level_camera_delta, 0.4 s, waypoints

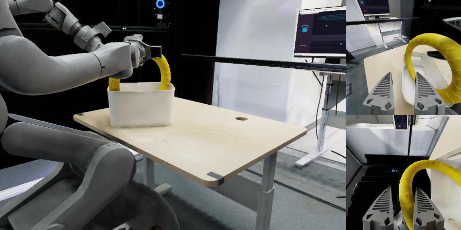R -125 61 1102, 2 1 100, 1 100 -1, 81. L -199 156 1185, 74 66 9, 16 -4 -99, 83. Camera 353, 0 28 96, 100 0 0

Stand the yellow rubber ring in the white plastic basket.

R501504487500500500501 L500499500500500501502
